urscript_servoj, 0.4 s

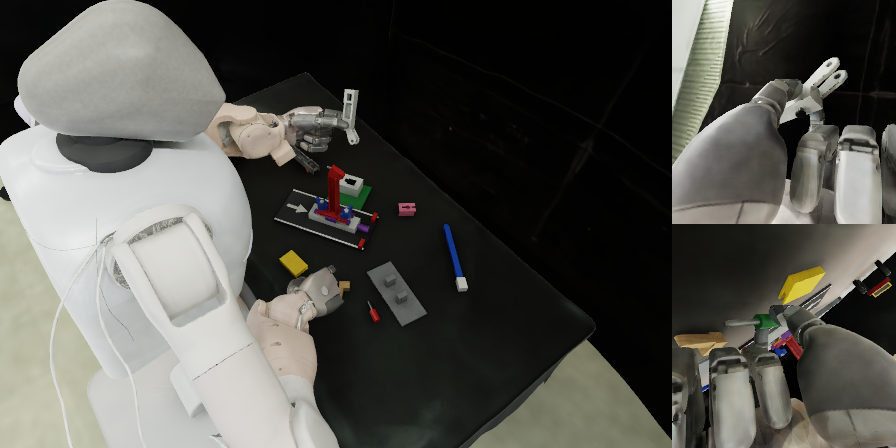R joints 0 -68 31 126 -114 -34 -40, 266 -123 34, 23 57 -79, -91 41 2, 11, tips -41 -87 195, -39 -104 194, -22 -78 97, -3 -80 91, 16 -85 80. L joints 35 -40 38 117 -38 -47 -12, 479 21 287, 49 -86 15, 74 32 -59, 19, tips -41 82 194, -41 112 195, -25 78 97, -3 80 93, 15 86 83. Camera -18 -594 950, 36 49 -79, 80 -61 -1
servoj([0.0086, -1.1931, 0.5383, 2.1951, -1.9898, -0.5976, -0.6896]) # right
rq_move(225) # right
set_thumb([-0.041, -0.087, 0.195]) # right
set_index([-0.039, -0.104, 0.194]) # right
set_middle([-0.022, -0.078, 0.097]) # right
set_ring([-0.003, -0.080, 0.091]) # right
set_little([0.016, -0.085, 0.080]) # right
servoj([0.6028, -0.7055, 0.6709, 2.0487, -0.6611, -0.8222, -0.2075]) # left
rq_move(205) # left
set_thumb([-0.041, 0.082, 0.194]) # left
set_index([-0.041, 0.112, 0.195]) # left
set_middle([-0.025, 0.078, 0.097]) # left
set_ring([-0.003, 0.080, 0.093]) # left
set_little([0.015, 0.086, 0.083]) # left

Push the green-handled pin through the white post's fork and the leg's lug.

rq_move(255) # right
servoj([0.5299, -0.6888, 0.6147, 2.0395, -1.0529, -0.8604, -0.2281]) # left
rq_move(249) # left
